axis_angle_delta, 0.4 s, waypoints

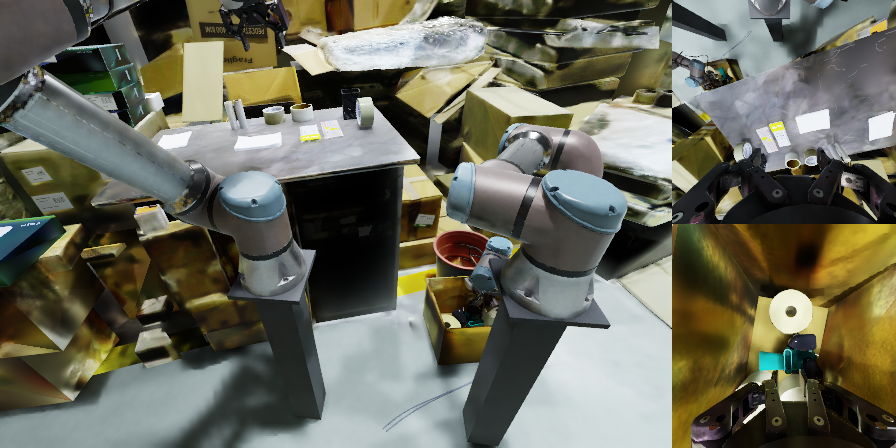R 363 -335 167, 0 0 -100, 94 35 -1, 37. L 370 341 1080, 46 0 -89, 2 100 0, 88. Camera -475 19 1159, 79 17 -58, 16 -98 -8

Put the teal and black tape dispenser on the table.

right position: 0.0 0.1 -9.2; rotation: -0.22 0.04 0.97 0.5; gripper: 3.7
